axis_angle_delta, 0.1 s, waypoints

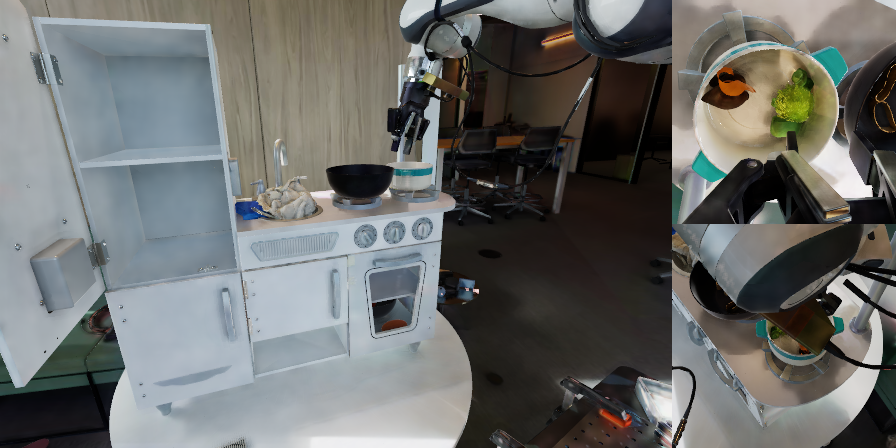R 685 -41 364, 6 25 -97, -10 96 25, 44. Camera -5 536 453, 83 -45 -31, -48 -87 -3

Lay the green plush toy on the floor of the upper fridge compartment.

position: -0.1 -2.9 -0.1; rotation: 0.82 0.12 0.56 9.1; gripper: 4.4
